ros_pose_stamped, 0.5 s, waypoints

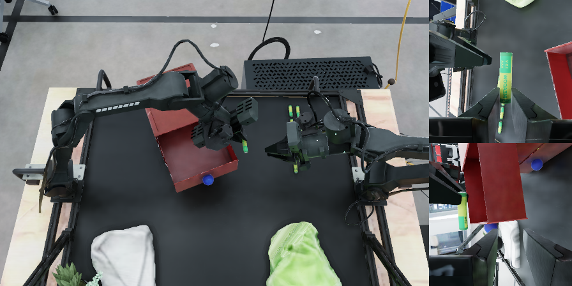R 46 -142 219, 1 93 -37, 0 -37 -93, 22. L 71 -66 252, -19 -65 -73, -10 76 -65, 9. Camera -309 -5 1037, 42 1 -91, 1 -100 -1
right_pose: {position: {x: 0.0457, y: -0.1417, z: 0.2186}, orientation: {x: -0.827, y: 0.003, z: -0.004, w: 0.562}}
right_gripper: {position: 0.0219}
left_pose: {position: {x: 0.0707, y: -0.0656, z: 0.2519}, orientation: {x: 0.014, y: -0.930, z: 0.349, w: 0.110}}
left_gripper: {position: 0.0093}

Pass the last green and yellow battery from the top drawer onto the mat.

right_pose: {position: {x: 0.0433, y: -0.1331, z: 0.2335}, orientation: {x: -0.798, y: 0.002, z: -0.004, w: 0.602}}
right_gripper: {position: 0.0231}
left_pose: {position: {x: 0.0714, y: -0.0708, z: 0.2544}, orientation: {x: -0.013, y: -0.927, z: 0.360, w: 0.109}}
left_gripper: {position: 0.0000}
